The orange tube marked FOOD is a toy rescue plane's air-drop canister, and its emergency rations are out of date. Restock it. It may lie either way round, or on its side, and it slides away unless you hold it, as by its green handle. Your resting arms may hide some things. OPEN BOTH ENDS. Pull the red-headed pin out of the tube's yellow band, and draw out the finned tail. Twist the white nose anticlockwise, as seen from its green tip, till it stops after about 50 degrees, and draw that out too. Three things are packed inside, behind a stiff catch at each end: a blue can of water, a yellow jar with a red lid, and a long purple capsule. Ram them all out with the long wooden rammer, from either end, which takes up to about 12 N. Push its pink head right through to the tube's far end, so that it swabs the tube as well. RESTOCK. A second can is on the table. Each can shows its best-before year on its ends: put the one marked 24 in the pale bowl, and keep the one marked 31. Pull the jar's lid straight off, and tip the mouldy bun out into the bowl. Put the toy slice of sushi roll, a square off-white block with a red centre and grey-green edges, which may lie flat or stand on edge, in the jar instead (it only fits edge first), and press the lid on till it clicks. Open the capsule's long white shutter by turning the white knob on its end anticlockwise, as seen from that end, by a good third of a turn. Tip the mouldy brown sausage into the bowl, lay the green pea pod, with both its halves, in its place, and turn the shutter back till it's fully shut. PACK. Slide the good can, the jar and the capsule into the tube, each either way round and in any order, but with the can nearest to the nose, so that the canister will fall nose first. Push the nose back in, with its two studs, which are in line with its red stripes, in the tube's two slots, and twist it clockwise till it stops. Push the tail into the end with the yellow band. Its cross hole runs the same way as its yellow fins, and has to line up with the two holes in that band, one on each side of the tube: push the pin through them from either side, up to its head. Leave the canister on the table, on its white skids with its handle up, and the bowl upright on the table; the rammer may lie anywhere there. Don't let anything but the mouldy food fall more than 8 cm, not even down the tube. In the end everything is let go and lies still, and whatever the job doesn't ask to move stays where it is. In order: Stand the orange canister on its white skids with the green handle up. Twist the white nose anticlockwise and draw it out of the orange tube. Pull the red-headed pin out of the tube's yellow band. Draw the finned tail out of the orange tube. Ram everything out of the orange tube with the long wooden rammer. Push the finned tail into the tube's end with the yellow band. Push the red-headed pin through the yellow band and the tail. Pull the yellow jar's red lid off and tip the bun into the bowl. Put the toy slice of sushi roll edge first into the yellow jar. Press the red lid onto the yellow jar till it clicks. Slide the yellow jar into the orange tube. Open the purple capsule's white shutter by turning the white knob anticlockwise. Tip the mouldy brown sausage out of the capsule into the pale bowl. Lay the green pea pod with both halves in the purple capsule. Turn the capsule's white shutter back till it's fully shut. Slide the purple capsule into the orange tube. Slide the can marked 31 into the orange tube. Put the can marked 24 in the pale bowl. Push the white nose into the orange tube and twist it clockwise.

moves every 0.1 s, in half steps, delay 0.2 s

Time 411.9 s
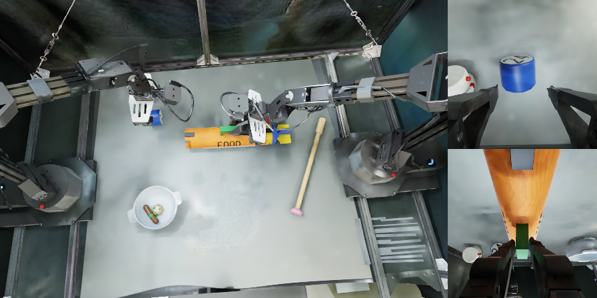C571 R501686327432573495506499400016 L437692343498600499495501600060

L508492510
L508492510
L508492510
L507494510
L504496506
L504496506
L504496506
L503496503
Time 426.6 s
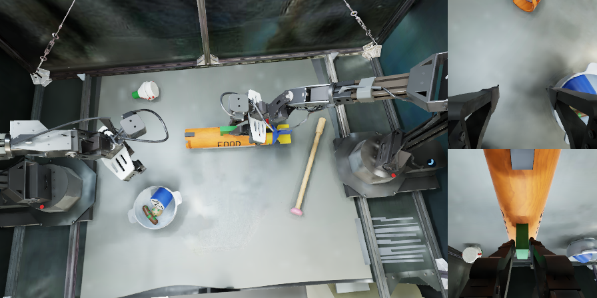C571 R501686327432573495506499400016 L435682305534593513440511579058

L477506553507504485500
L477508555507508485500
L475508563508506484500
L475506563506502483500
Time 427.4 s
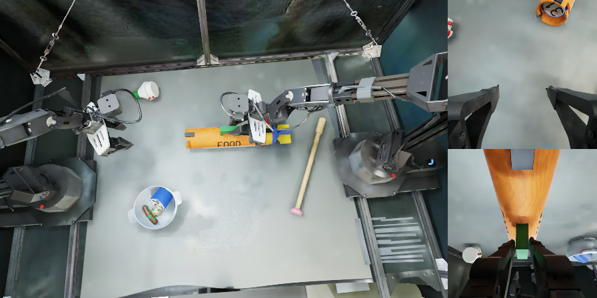C571 R501686327432573495506499400016 L425685324551585516454511588058

L477512560503504484500
L477512564504504482500
L475514572505506480500
L476510584508508477500
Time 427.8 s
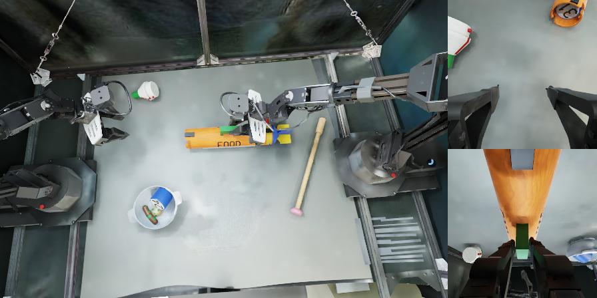C571 R501686327432573495506499400016 L420689333558580515461510591058

L476510590510510474500
L476510590513510473500
L481506575510508478500
L483508574511508476500
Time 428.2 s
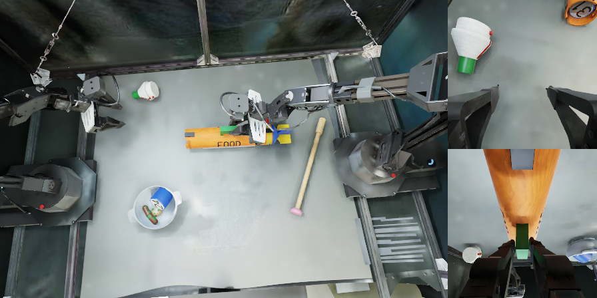C571 R501686327432573495506499400016 L416693346569572513471510595058

L487510571513510477500
L485508570513510477500
L489502552509506485500
L493502543509504486500
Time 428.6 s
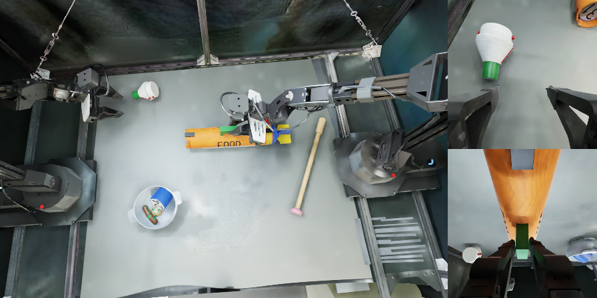C571 R501686327432573495506499400016 L413696356577562512480507598058

L499504541510504487500
L497504540510504487500
L497502536510504489500
L496498533509502491500
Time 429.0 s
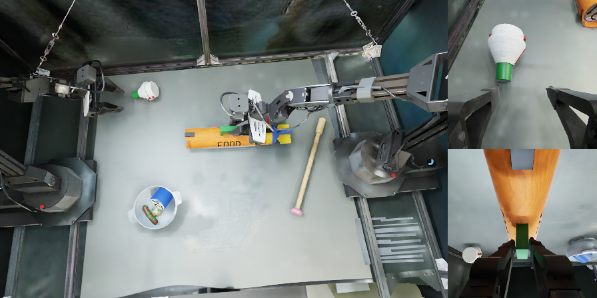C571 R501686327432573495506499400016 L413699361582557510484505599058

L496494527508500493500
L498496523507500494500
L500496524508500493500
L503498526508502493500
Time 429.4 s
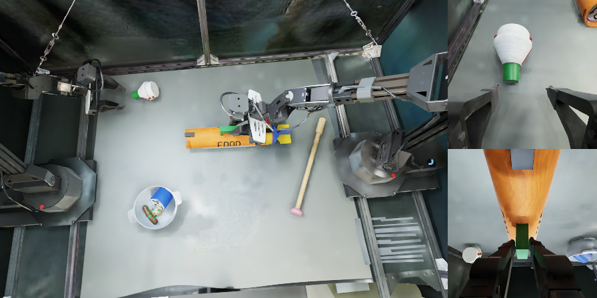C571 R501686327432573495506499400016 L414700363584554509486504599058

L501496521507500494500
L501494518506500496500
L500492515506500496500
L500490513
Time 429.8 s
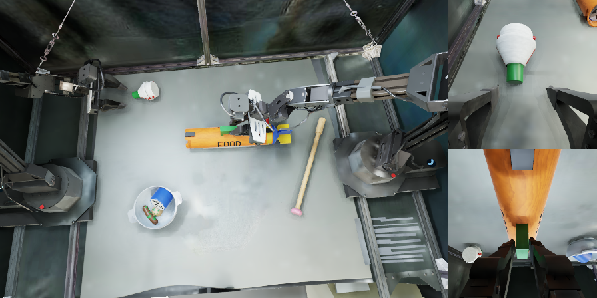C571 R501686327432573495506499400016 L414701365585552509487503599058

L499490513
L499488513
L499490513
L498490514
L499490513
L498488514
L499490513
L499488513
L499490513
L499490513
L499490513
L499490513
L499490513
L498490510
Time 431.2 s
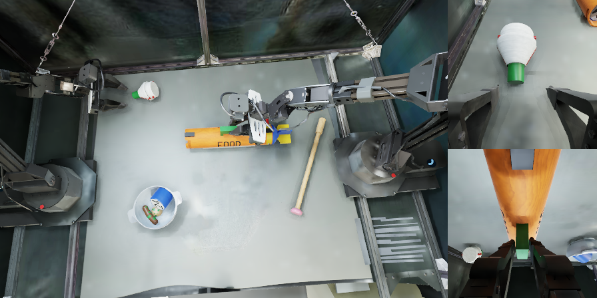C571 R501686327432573495506499400016 L414701365585551510488502599058

L497494507
L498496504
L498496504
L498496504
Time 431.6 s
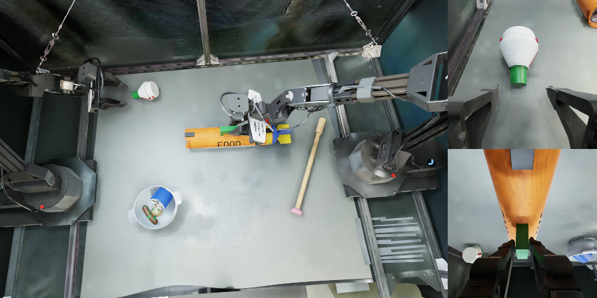C571 R501686327432573495506499400016 L414700366586550510488501599058

L497496503
L498496504
L498496504
L497496503
L497496503
L497496505
L498498504
L505502504500498500488
L511508505500498500488
L520516505500500500493
L525516503
L524514505
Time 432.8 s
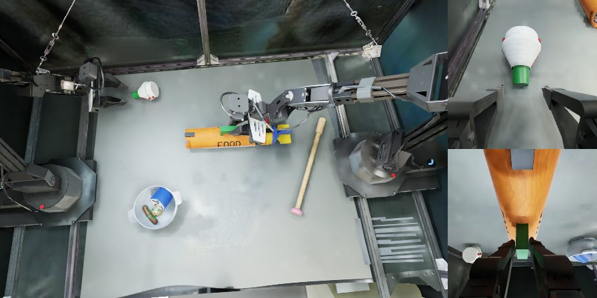C571 R501686327432573495506499400016 L416702367586550511487501599046

L520512505
L514510502
L512508503
L514508502
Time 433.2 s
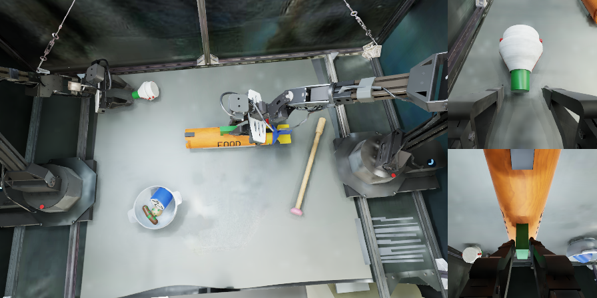C571 R501686327432573495506499400016 L419704367586550510487501599046

L516508503
L514506502
L508504502
L504502500
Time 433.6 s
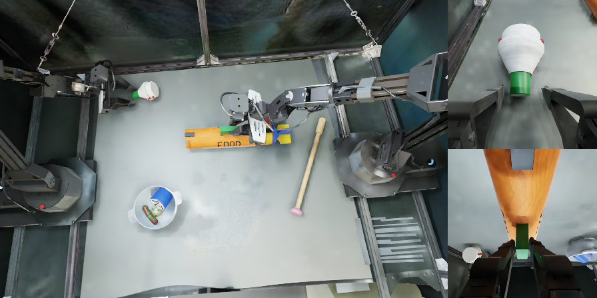C571 R501686327432573495506499400016 L421705367586550510487502599046

hold
hold
hold
hold
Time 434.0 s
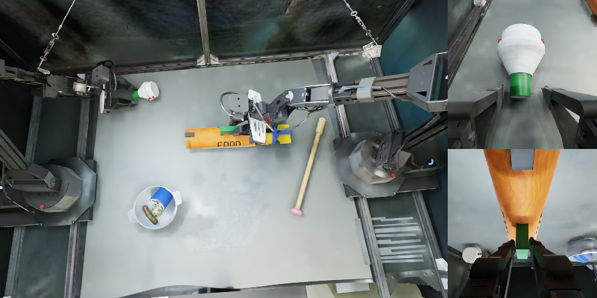C571 R501686327432573495506499400016 L422705368586550511487501599046

L502500501502500501462
L500500500502500501462
L501500498500502500476
L501500498499502502485
L501500498500500500486
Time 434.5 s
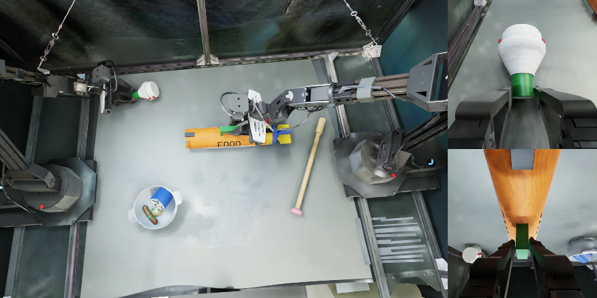C571 R501686327432573495506499400016 L422705368586550511487501599023

L501500498500500500486
hold
hold
hold
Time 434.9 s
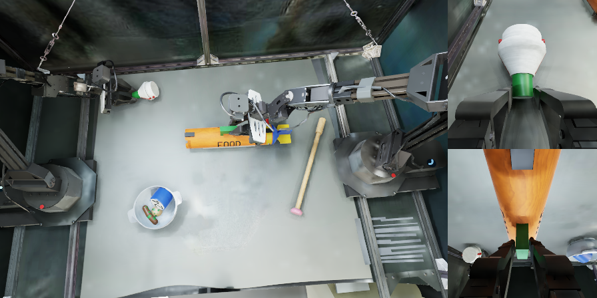C571 R501686327432573495506499400016 L422705368586551511487501599023

hold
L501498498
L501498498
L501484498
L502470496
L502452490493502501490
L507442481486504502490
L509446467478508505490
L512452455472510507490
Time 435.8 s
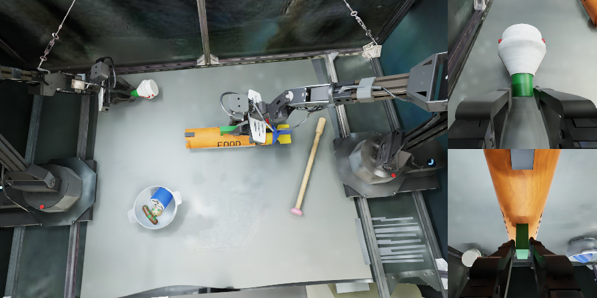C571 R501686327432573495506499400016 L422700366585552508487506599023

L512466441467512509490
L513480433464512510490
L517492426464512510490
L517502420464512510490
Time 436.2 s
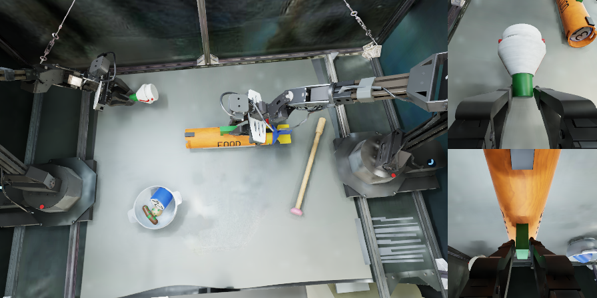C571 R501686327432573495506499400016 L425695356582556491492527596023

L512504441474508508490
L514506441474508508490
L518510433470508508490
L516510441473508505490
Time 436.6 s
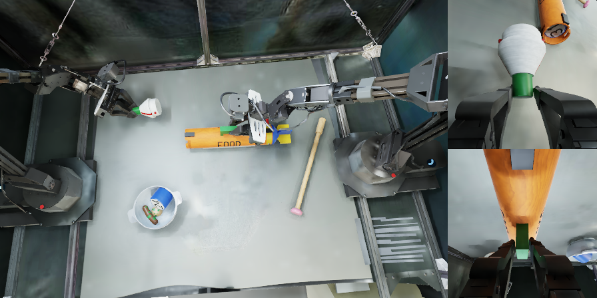C571 R501686327432573495506499400016 L427696345578557476495544589023

L522514438471508506490
L526518435465508508490
L523514445472508507490
L526512453475508506490
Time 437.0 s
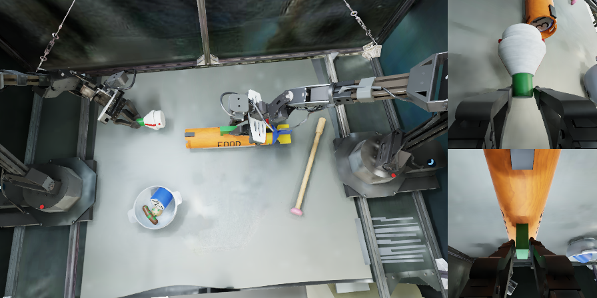C571 R501686327432573495506499400016 L432698334575555462496560580023

L527510460475506506490
L528510462475506506490
L521504479484504501490
L520500490488502501490
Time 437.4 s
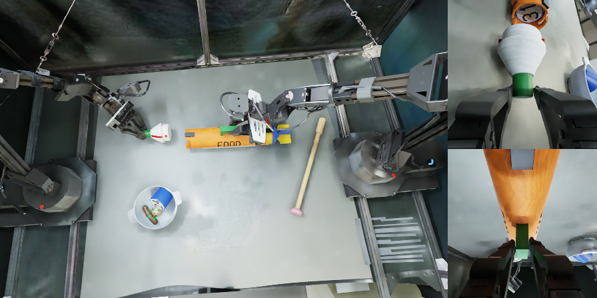C571 R501686327432573495506499400016 L437701326570552451497571570023

L520500494490500502490
L520500494492502503490
L519502491493502501490
L516502494495502502490
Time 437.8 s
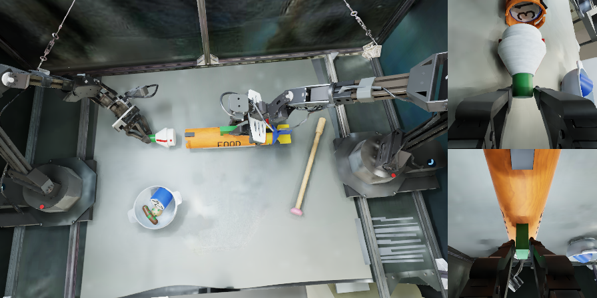C571 R501686327432573495506499400016 L440701324569549447497576565023

L515502496
L516502499497502503490
L515502500
L511502501
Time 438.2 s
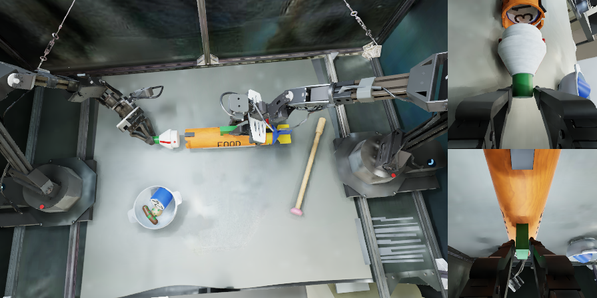C571 R501686327432573495506499400016 L443701322568548445497577563023

L505502503
hold
hold
hold
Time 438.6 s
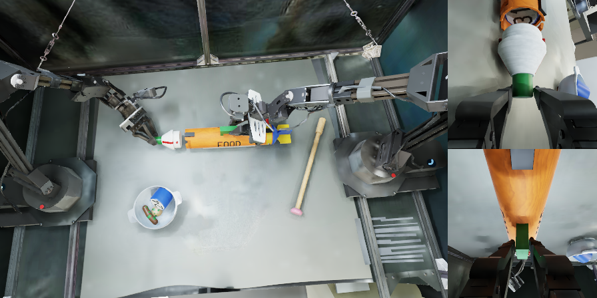C571 R501686327432573495506499400016 L444701322568548444497578563023

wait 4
L502500501
L504500500498502499490
L514500502
L522500501
L524500500504500500490
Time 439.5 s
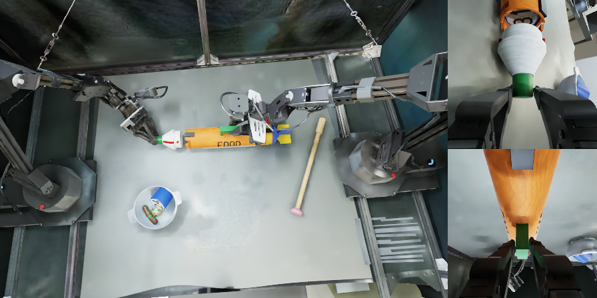C571 R501686327432573495506499400016 L446701323567547443498578562023

L526500501506500501490
L526498501500500500490
L523498502494500499490
L516498503494500499490
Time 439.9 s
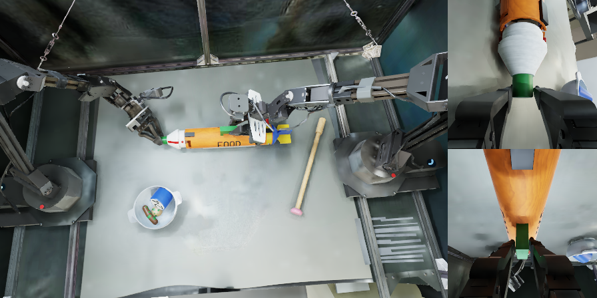C571 R501686327432573495506499400016 L450701322567548444497577563024

L514498504499500497490
L514498502505500498490
L519498502507500499490
L519498502
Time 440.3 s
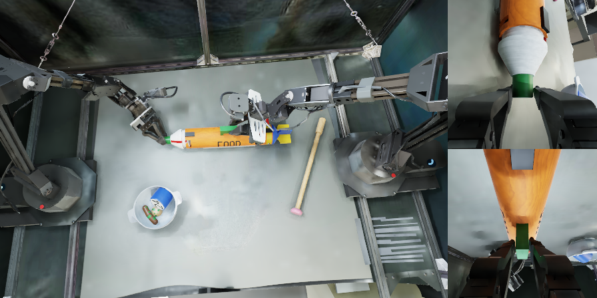C571 R501686327432573495506499400016 L451701322567547442497579561023

L518496504501498498490
L511494505
L506494505
L506494505
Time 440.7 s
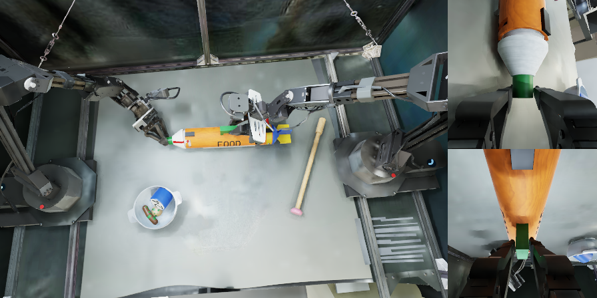C571 R501686327432573495506499400016 L453702322566548442497579562023

L506494505
L506496505
R502502496 L506496505
L505496503
L506494505
L505496504
L505496503
L505496504
L505496504
L506496505
L506496505
L505496504
L506492507506506505490
L505490509512514512490
L505488504504514511490
L506488501493510506490
L507492499488504501490
